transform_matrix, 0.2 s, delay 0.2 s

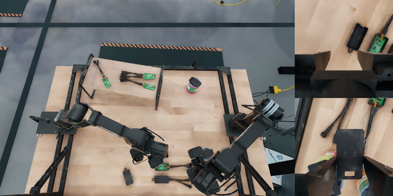R -240 -200 118, -5 16 -99, 94 33 1, 34. L -132 -4 68, 7 -26 -96, -90 -44 5, 53. Camera -301 31 1027, 42 0 -91, 1 -100 1
right matrix: -0.330 0.943 -0.049 -0.240 0.929 0.334 0.159 -0.200 0.166 0.007 -0.986 0.118; gripper: 0.034
left matrix: 0.435 -0.898 0.071 -0.132 -0.860 -0.438 -0.262 -0.004 0.266 0.053 -0.962 0.068; gripper: 0.053

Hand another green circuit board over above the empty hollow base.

right matrix: -0.113 0.994 -0.010 -0.212 0.979 0.113 0.172 -0.107 0.172 0.010 -0.985 0.076; gripper: 0.000
left matrix: 0.915 -0.362 0.178 -0.091 -0.328 -0.925 -0.193 0.035 0.234 0.119 -0.965 0.086; gripper: 0.054
